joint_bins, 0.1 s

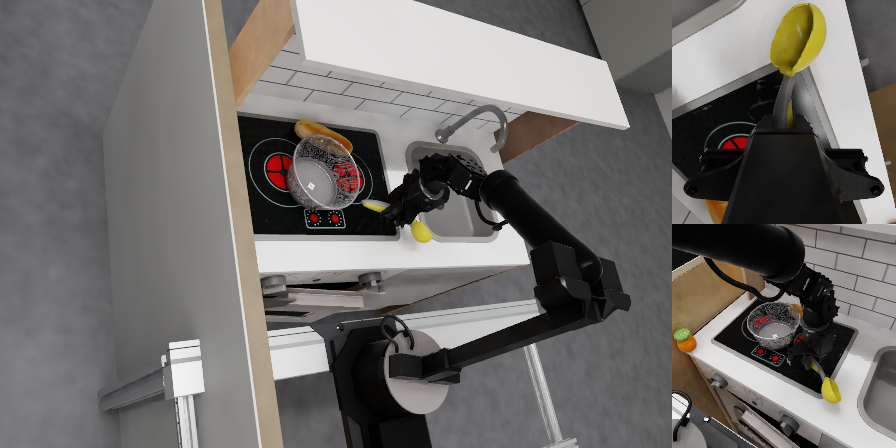R joints -14 6 34 1 49 101, 260 -68 48, 1 0 -100, -90 43 -1, 19. Camera 1 500 697, 28 -55 -79, -19 -84 52

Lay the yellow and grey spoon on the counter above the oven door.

128 128 128 128 128 127 2
